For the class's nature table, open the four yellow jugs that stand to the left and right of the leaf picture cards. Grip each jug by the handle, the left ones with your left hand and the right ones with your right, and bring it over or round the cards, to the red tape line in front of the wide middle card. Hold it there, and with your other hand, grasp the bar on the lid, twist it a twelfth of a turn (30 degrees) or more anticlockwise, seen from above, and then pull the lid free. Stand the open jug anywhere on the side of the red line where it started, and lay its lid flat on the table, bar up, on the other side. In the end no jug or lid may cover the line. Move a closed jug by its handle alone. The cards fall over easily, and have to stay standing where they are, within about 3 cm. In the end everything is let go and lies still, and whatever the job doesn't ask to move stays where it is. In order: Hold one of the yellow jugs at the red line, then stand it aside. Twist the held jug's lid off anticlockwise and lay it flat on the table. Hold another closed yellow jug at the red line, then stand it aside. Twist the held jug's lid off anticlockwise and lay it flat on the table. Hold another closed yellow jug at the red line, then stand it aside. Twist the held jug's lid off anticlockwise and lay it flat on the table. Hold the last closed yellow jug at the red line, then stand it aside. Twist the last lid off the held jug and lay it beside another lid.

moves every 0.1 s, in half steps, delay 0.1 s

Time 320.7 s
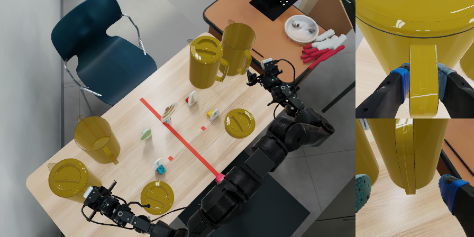C569 R581801424464541584592502538063e627769334 L410803289424545547553500585018e499775242

L503492499500500500490
L501476498502500504490
L500452500505500508490
L497428501508500514490
L492434505508500514490
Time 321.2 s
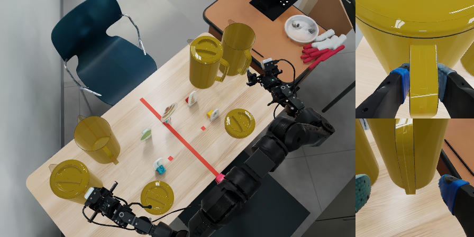C569 R581801424464541584592502538063e627769334 L411801287425547546553500585018e499774240

L490450508507500511490
L490468508507502509490
L490470508507502509490
L490468508507500509490
L490468506507500509490
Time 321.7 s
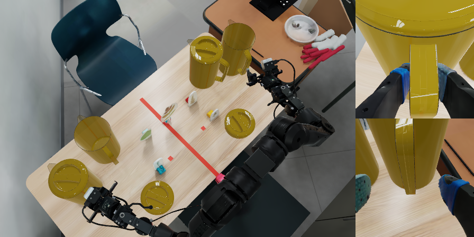C569 R581801424464541584592502538063e627769334 L411798287424545547553501585018e500774239

L492472505505500508490
L495482504503500507490
L500492504
hold
hold
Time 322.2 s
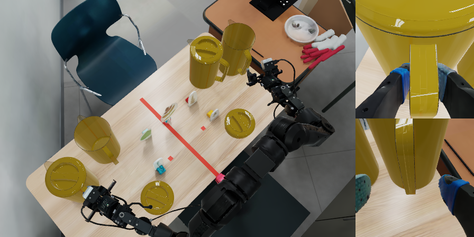C569 R581801424464541584592502538063e627769334 L410794288422541548553500585018e500773239

hold
R489496496498496499500 L519478495499504497490
R476494490497494498500 L538456490501508494490
R473492491497494498500 L538452490499508497490
R469492489497492498500 L540450491498508499490
R468492488496490495500 L549454492499510495490
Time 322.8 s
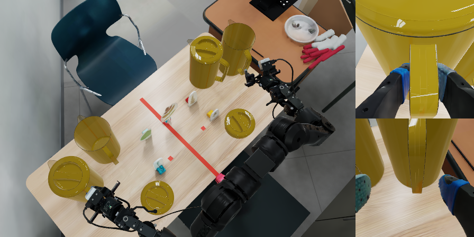C569 R577800422463544582591502541063e627768335 L416787287425542551556498583018e502771234

R463490487496490495500 L553448490498510496490
R473490491497492498500 L536460494500506500490
R471490490498492499494 L540464496500508500490
R467490489497492498494 L552466491499510495490
R461488488495490497500 L561458492498512496490
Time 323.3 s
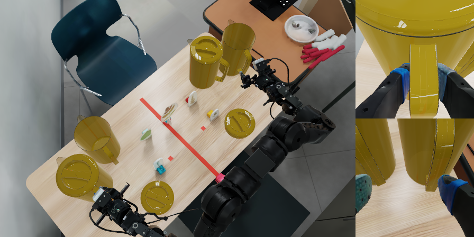C569 R570799419458549577588501547058e627767337 L429775285431546557562497578018e508770229

R472488493497492498500 L541466494500508500490
R471488490498492496500 L544472496500508500490
R468490488498492496500 L556472496498510496490
R460484485497488498500 L566464500499514497490
R473490491497492498500 L545472499500512500490
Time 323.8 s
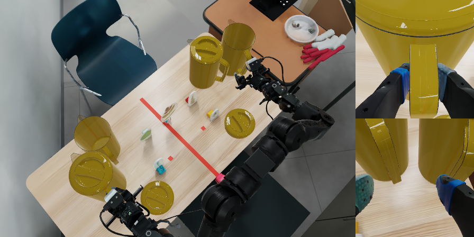C569 R564797416455552572585500553058e626766341 L440766284436546562568497573018e513770227

R473488491497492498500 L546482504498512499490
R469490486495490497500 L558484512498516496490
R463484485498488496500 L571476521499522497490
R473490491499492497500 L546484513500514500490e505510508
R472488488497492498500 L537492524500514500490e498510508
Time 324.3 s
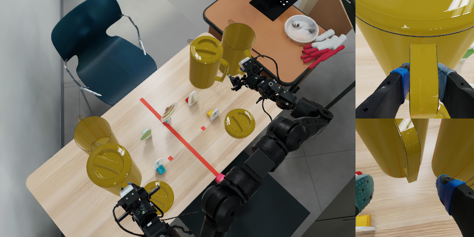C569 R557794413451556567581499559058e625764345 L454759287446546570578498562018e515771227

R470490484495492497500 L544490540503520499490
R461484484498488496500 L555486556503528499490
R474488489497492498500 L536492538501518498490
R474486489497492498500 L528496540501516498490
R471488485498492496500 L529496552503522499490
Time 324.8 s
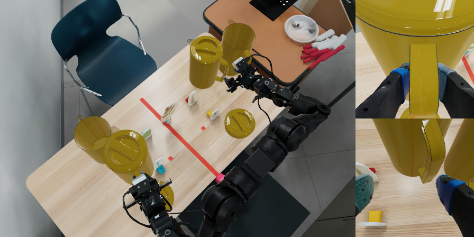C569 R550793410449560561577500564058e624763350 L463757296457545578587498550018e513771228

R465484481498488496500 L539492567503528502490
R475488487497492498500 L525496543503518499490
R477486488497492498500 L525498540503518499490
R471486483496490495500 L528496551503522499490e464492513
R466482480498488496500 L537494564504526498490e453484516
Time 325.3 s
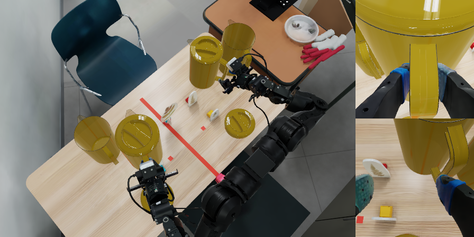C569 R544790406447564555572500570058e621762354 L471755309471542586595499532018e507767228

R466482480498488496500 L540502561504526498490
R467484478496488495500 L546514555503526495490
R467482478495488497500 L548522552500526493490
R467482478497488498500 L546536544497522493490
R468482476497488498500 L541550536497516493490e492510514
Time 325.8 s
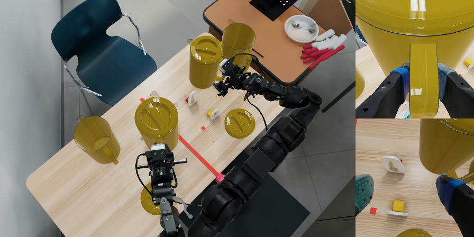C569 R536787400444569546564501577058e616762359 L484757325494540591600496508017e498762230

R467484473496488495500 L540560531497512493490e499526518
R477486484498492499500 L531538523500510493490
R479488488500494500500 L529540517501504494490
R482492487499494497500 L525554520
R478490482497492498500 L534572520498498492490
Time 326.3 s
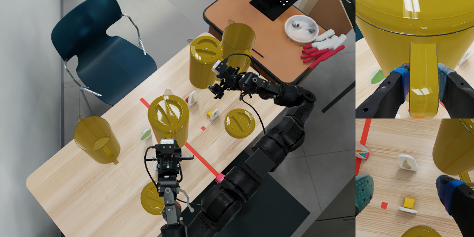C569 R531785395443572540559502581058e611763362 L489768330499541591600496503017e497764232

R484490488498494499500 L530554513496502491490
R486492489498494499500 L530546516499494495490
R483492485499494497500 L530552520501486498490e534548518
R479490485499492497500 L543562521499486495490
R484492488498494499500 L542544516500494493490
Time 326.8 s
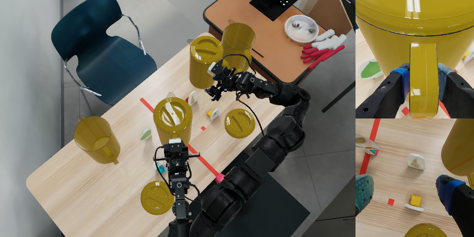C569 R527783391443575534554502584058e607764365 L497783335492543590599496511017e503773235

R484492488498494499500 L542542516499486497490
R481492482498492496500 L542548520500474500490
R480492483499492497500e483486518 L551548519500476496490
R472490476498490496500e473484521 L550556514496482495490
R466488468498486492500 L537562508496478500490
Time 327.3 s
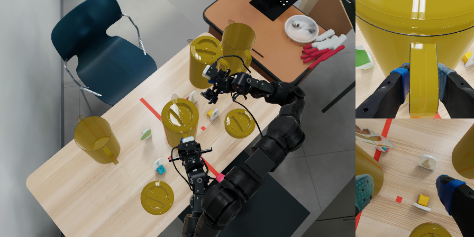C569 R523782387443576530549503587058e602764367 L504792339478543587597497526017e513781240

R453486453496482491500 L525550505497486498490
R449488444496482491500 L520532502
R449490444496482491500e437480523 L507518500
R464492462499488495500e463472520 L504510500
R468494464500490493500 L504512500
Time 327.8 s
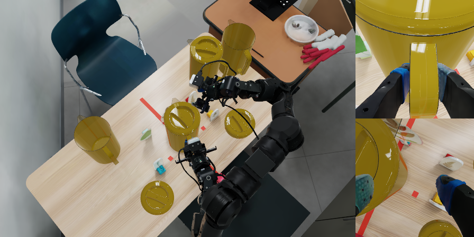C569 R512780374446582518535503594058e588761372 L507801339471544585594498534017e519784241

R462498454501488491500 L504510500
R457498447499486490500 L504508500e516502500
R475498471500492496500e471472510 L506506501e516502500
R482496480502496497500e481466512 L506506501
R484498484503496495500 L507506500
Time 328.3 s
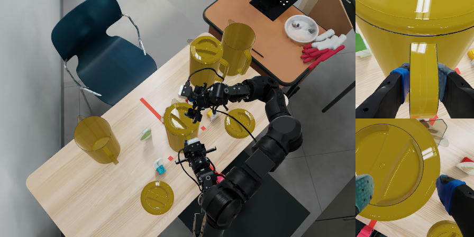C569 R505780364450586513528502596058e578757374 L507802339471544585594497534017e520784241

R479496476500494496500 L507506500
R483500478499496495500 L507506500
R486498485500496496500e481468508 L506508501
R489500487e488464509 L505508499
R491496495504498498500 L505506499
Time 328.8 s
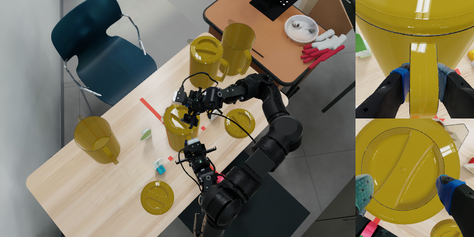C569 R501780358452588509523502597058e573753375 L507802340470544585594497534017e521784241

R491498495 L505506499
R489498491501498498500 L505508499
R490500489e487480502 L504506498
R495498497e493480503 L504506498
R496496502 L503506499
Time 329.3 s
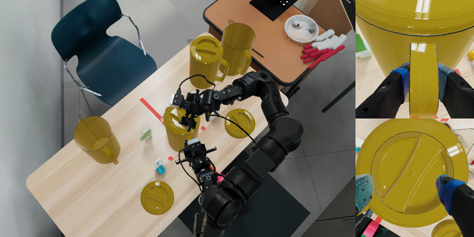C569 R499780356454588509521501598058e571750375 L507802340470544585594497534017e521784241

R498498503 L503504499
R498500503 L503504499
R498498503 L501504498
R498498503 L501504498
hold
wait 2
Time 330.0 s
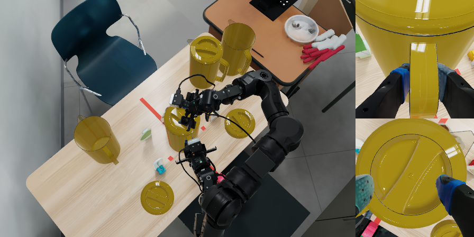C569 R499780357454588510522501598058e570749375 L508802340470544585594498534018e521784241

hold
R496522507501504498500
R492546514501510498500
R497556510499508497500
R503554499
R502540497
R502534497
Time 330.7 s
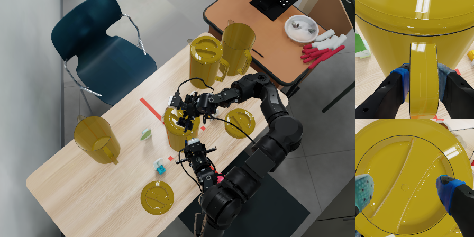C569 R498789358454588512527500596058e570753374 L508802340470544585594498534018e521784241

R503520499498500499460
R503510499498500499460e503516495
R502504501500500500460e500512496
R502504497498498499473
R503504499501500498479
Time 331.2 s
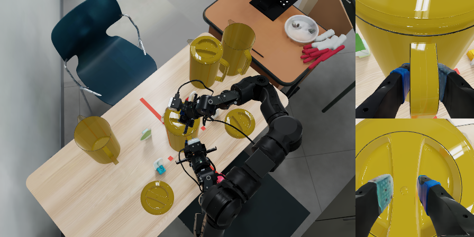C569 R498792358454588512527501596021e571755373 L508802340471544585594497534017e521784241

R502504501501500498480
R502504501501500498480
R503504499500484500490
R501504498500470500490
R503502499499466497490
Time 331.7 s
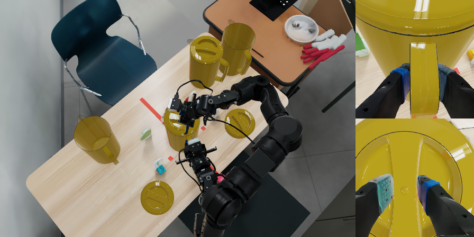C569 R498792358453588507515500599020e572756373 L508803340471544585594497534017e521784241

R502502501499466497490
R502502501500464500490
R502502504500466500490
R503502502498466499490
R503502502499466497490
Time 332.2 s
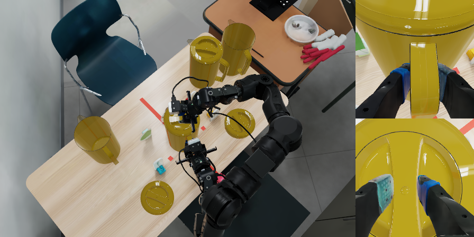C569 R497792356453588491482500598020e574755374 L508803340471544585594497534017e521784241

R502502504501466498490
R502502504501466498490e497504498
R502494504501480498490e497504498
R501488505
R500478504
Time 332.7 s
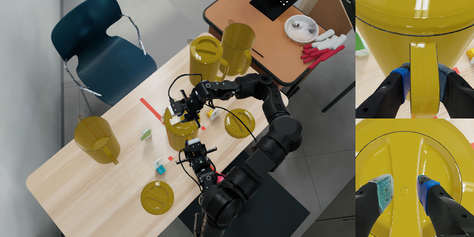C569 R498792356457588481461501592020e574755374 L508803340471544585594497534017e521784241

R499470502
R495458504
R493450503 L497502498
R491444504 L497506498
R492444502
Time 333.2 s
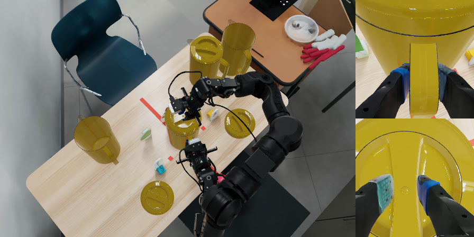C569 R499786356459589481461502592020e573753375 L508803340471544585594497533017e521784241

R495466501 L501496503
R494480499 L501496503
R498490496
R496490495
R496490495
R498490496
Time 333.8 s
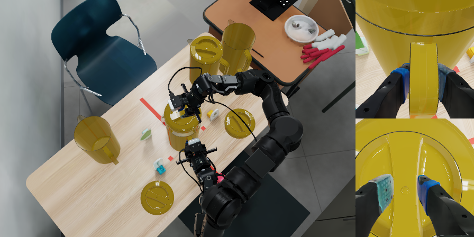C569 R498782357458589482462500592020e572750375 L508803339471545584594497534017e521784241

R498492496
R498496499
hold
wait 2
R520498521499512502490
R539498544498526503490
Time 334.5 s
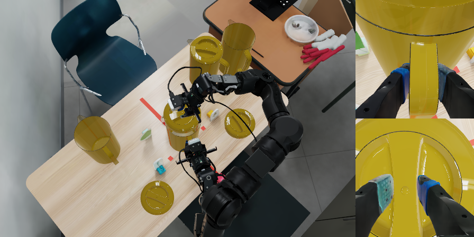C569 R498780357457588482463500593020e573750375 L508803339471545585594497534017e521784241

R539500549499526502490
R541504545498524499490
R543502549497528501490
R540504550497528501490
R540506547497530501490
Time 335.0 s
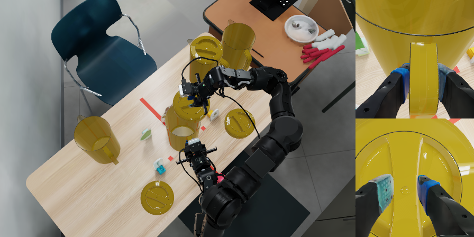C569 R509779371452588493487500599020e586749376 L508803339471545585594497534017e521784241

R543506549496534502490
R535506542499526502490
R533510538498526499490
R537512543497534501490
R549522555498542499490 L500486500
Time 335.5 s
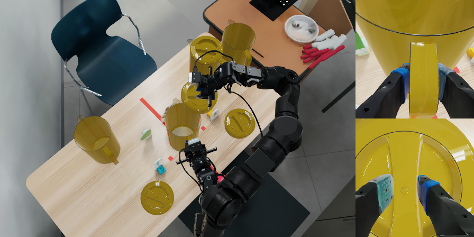C569 R517780381450587504513503599020e595749375 L508803340471545585594497534017e520784241

R545528550498542499490 L500472500
R539540540497540498490e530520485 L495456501503510499490
R539548537497542498490e525524485 L488446504504518500490
R534552525498536496490 L475448499503530502490
R530548520498530496490 L468452495504536500490
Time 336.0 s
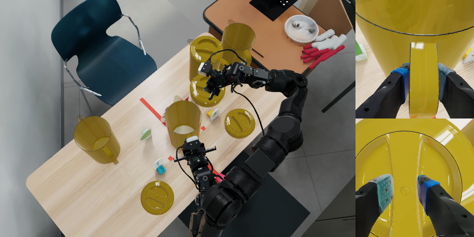C569 R525788390454587518544505590020e602751372 L507796340480546587597495525017e516783241

R524542514499524497490 L460444490502532504490
R526542511499522495490 L453434488501526505490
R524538507498518496490 L461434488501524503490
R523534509499516497490e510522487 L464436486501516503490
R525536508499516497490e510526487 L465436481501508503490
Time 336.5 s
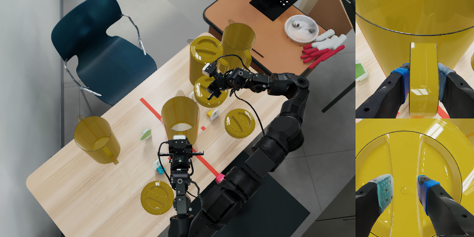C569 R530796394459588526561505579020e605753371 L499782337503545589600494500017e501774239

R520536505498518499490 L463434480501504503490
R515528502499512497490 L478450487
R517526503499510497490 L475452483501498503490
R522532506499514497490 L470448475500496500490
R529540506499518497490 L463436473502492504490e492488498
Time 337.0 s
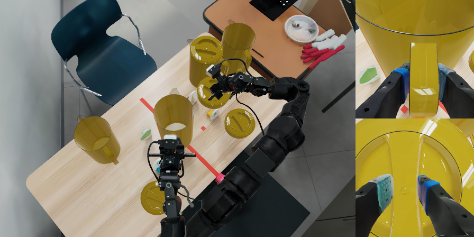C569 R534803395464588530571505570020e607757368 L491767332504545589600494498017e496768237

R521528503499512497490e509520485 L474456482501494503490e499504506
R527530505499512497490e513520482 L470466473502488501490
R529534506500516500490 L461466460503482499490
R539544505499518497490 L450464451502478501490
R527530505499512497490 L470476468501486498490e510518506
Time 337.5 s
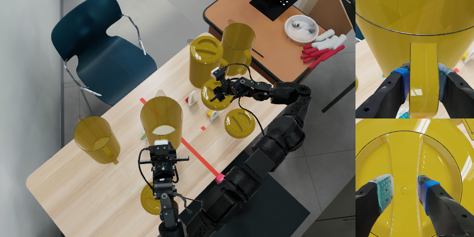C569 R540811396467588534579506561020e610761365 L482758323492545589599497510017e497768236

R533528508499514497490 L471488462501484498490e521528508
R540530510501516498490e518514478 L462494450501478498490
R550540509500518496490e523516474 L454494437500474500490
R535530504498512496490 L472498458500484500490
R536526503499510497490 L475502457501484498490
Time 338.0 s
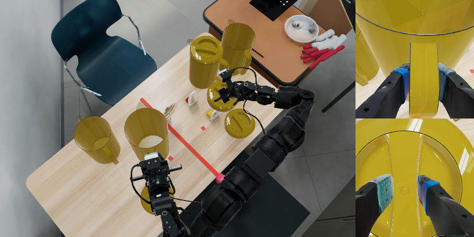C569 R548817398472589537585505552020e613763361 L474756312477545586596498527017e504773235

R542524508501512498490 L469506447499480497490
R553532508499514497490e523510474 L460508434499474497490e541502478
R540524507500510496490e514514476 L473504456501482498490e531490472
R539522505499508497490 L472512458499484497490
R544522505499508497490 L466516452499482497490
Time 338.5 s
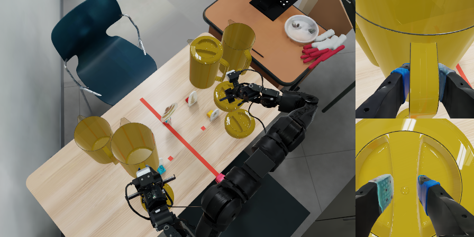C569 R555821400475588540590505544020e617764357 L467758300464545581591497542017e511775232

R553524508500510496490 L455518438499476497490
R542518508500508496490e515506479 L470512457501484498490e527492481
R543516507502506497490e515508474 L465516465501484498490e522486478
R545516506501506498490 L453524465499482497490
R557522506500508496490 L441528458499478497490
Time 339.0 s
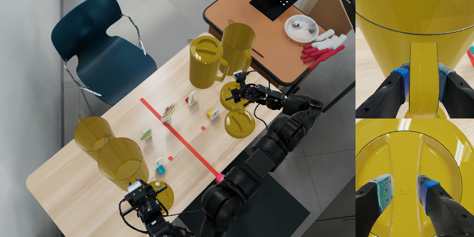C569 R565825402479588542593504538020e621764352 L456762289449546573581498558017e516775231

R541516506500506496490 L463518473503488499490
R544514505 L460520485503488499490
R547512507501502498490e515502474 L447524492504486500490
R560516508500506496490e516504470 L436532490503482499490
R543514502499506497490 L455520494503490499490
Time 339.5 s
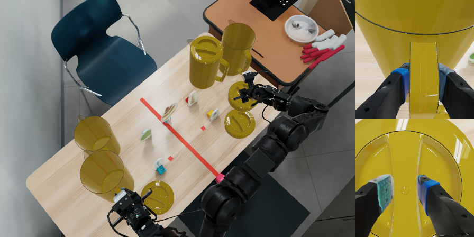C569 R575828404480588544594504534020e624763348 L443770283438546564571497570017e516776232

R542516500 L457520502503492499490
R547516503500502496490 L445524509503490502490
R559520503499506495490 L437534509502486501490
R542514500 L456522507503492499490
R539516500 L457522509503492499490
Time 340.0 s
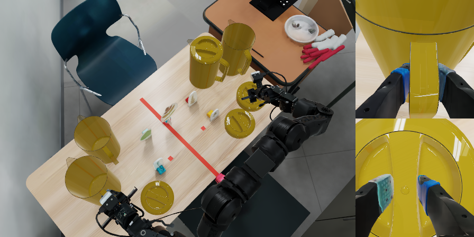C569 R585831404484588544595502531020e627763344 L431778283432546558563496577017e511777235

R544520501501500498490e506506478 L448528513502490501490
R556526501500502496490e507508476 L440538515502490501490
R541520497 L459526510502494501490
R539526498 L461528511502494501490
R543536498502502497490 L454536515502492501490
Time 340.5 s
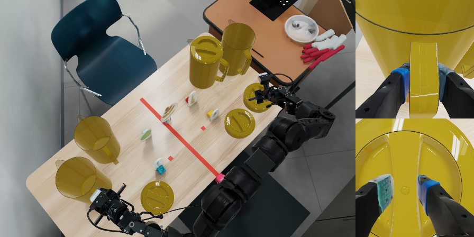C569 R592835405483588545595503531020e627764341 L420786286428545553558497581016e506778239

R548542494 L455540513502492501490
R530540492 L467540508502494501490
R518534497 L477536507
R510530499 L483534506501496498490
R509526496 L485526505
